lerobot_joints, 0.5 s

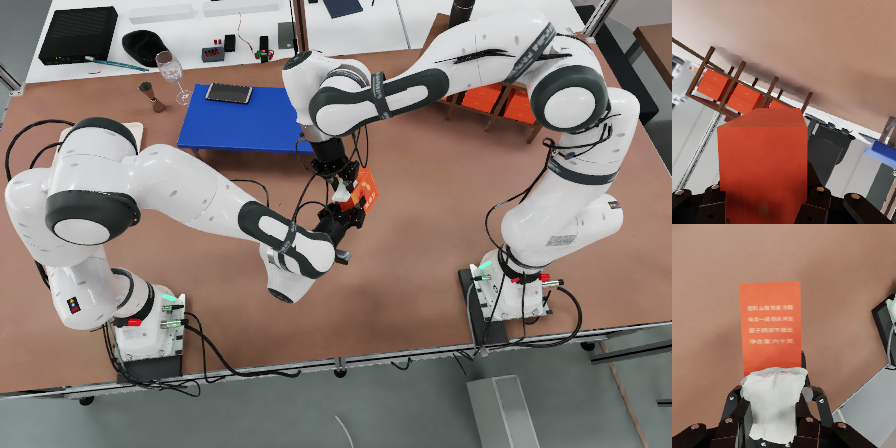R joints 5 22 63 -106 -6 96 104, 202 -65 264, -34 -24 -91, -47 -80 38, 37. L joints -68 21 -20 -132 124 113 1, 199 -95 199, 78 -59 -21, 47 77 -43, 50. Camera -320 -10 1136, 43 -3 -90, -10 -99 -2
{"right_j1.pos": 4.6, "right_j2.pos": 21.8, "right_j3.pos": 62.7, "right_j4.pos": -106.2, "right_j5.pos": -5.7, "right_j6.pos": 96.1, "right_j7.pos": 104.1, "right_grip.pos": 42, "left_j1.pos": -68.3, "left_j2.pos": 21.1, "left_j3.pos": -20.5, "left_j4.pos": -132.4, "left_j5.pos": 123.9, "left_j6.pos": 113.0, "left_j7.pos": 1.0, "left_grip.pos": 56}

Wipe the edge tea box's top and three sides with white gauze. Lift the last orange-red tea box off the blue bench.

{"right_j1.pos": -0.3, "right_j2.pos": 22.4, "right_j3.pos": 60.6, "right_j4.pos": -107.1, "right_j5.pos": -8.8, "right_j6.pos": 95.8, "right_j7.pos": 98.3, "right_grip.pos": 0, "left_j1.pos": -68.2, "left_j2.pos": 20.7, "left_j3.pos": -20.6, "left_j4.pos": -132.8, "left_j5.pos": 124.2, "left_j6.pos": 112.5, "left_j7.pos": 1.0, "left_grip.pos": 12}
